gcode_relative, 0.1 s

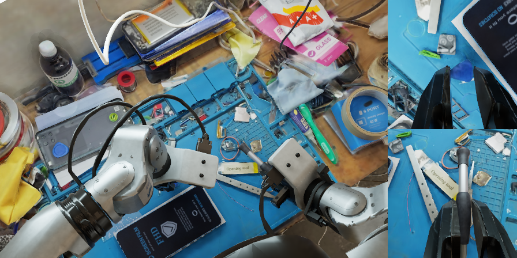R 164 -157 42, 68 18 -71, 26 -96 1, 14. L 237 -13 33, -13 -16 -98, -76 64 0, 21. Camera 104 23 697, 27 -16 -95, -51 -86 0

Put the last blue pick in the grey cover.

T1 G91 G1 X0.0 Y0.0 Z0.0 A0.0 B0.0 C0.0 S0.0
T2 G91 G1 X0.3 Y-0.8 Z0.0 A-0.2 B-0.1 C0.2 S18.1
